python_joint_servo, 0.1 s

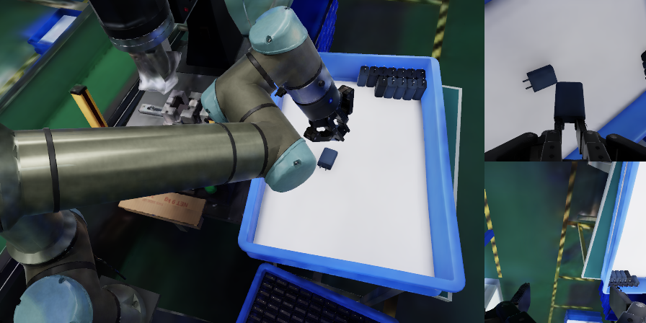R joints 46 -127 110 -95 -70 -41, 375 -437 422, 49 0 -87, -3 100 -1, 87. L joints 43 -75 108 -147 -101 73, 494 -21 158, 14 -41 -90, 83 -44 34, 19. Camera 76 -3 740, 44 26 -86, 28 -95 -14
right.servo_j([0.797, -2.221, 1.924, -1.667, -1.227, -0.717])
right.gripper.move(0.087)
left.servo_j([0.752, -1.309, 1.884, -2.567, -1.757, 1.268])
left.gripper.move(0.019)

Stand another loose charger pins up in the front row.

left.servo_j([0.775, -1.257, 1.829, -2.574, -1.797, 1.237])
left.gripper.move(0.000)
